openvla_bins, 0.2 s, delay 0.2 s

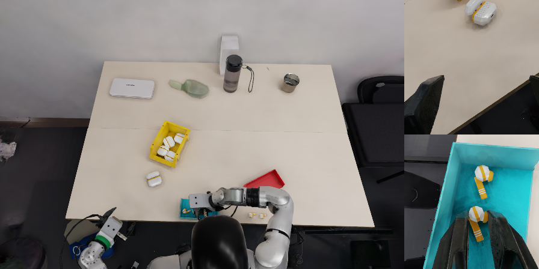R -26 297 945, -63 49 60, -12 -83 54, 17. L -284 298 883, 36 -47 81, 82 57 -3, 82. Camera 998, -1 -43 -90

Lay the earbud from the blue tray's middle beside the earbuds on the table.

132 124 116 127 130 127 20 128 128 128 128 128 128 255
